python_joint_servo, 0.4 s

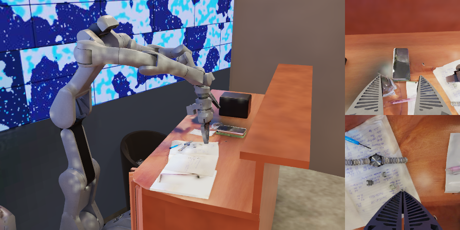R joints 36 18 -125 -37 4 27 64, 529 101 21, 13 -9 -99, 12 99 -7, 0. L joints 51 73 -2 -124 -117 53 52, 524 310 137, 58 -6 -81, -8 -100 1, 95. Camera 966 -1674 837, -31 89 -34, 94 33 0
right.servo_j([0.636, 0.317, -2.188, -0.644, 0.075, 0.472, 1.116])
right.gripper.move(0.000)
left.servo_j([0.884, 1.276, -0.027, -2.166, -2.045, 0.933, 0.899])
left.gripper.move(0.095)

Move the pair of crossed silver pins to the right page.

right.servo_j([0.679, 0.289, -2.207, -0.725, 0.108, 0.439, 1.105])
left.gripper.move(0.096)
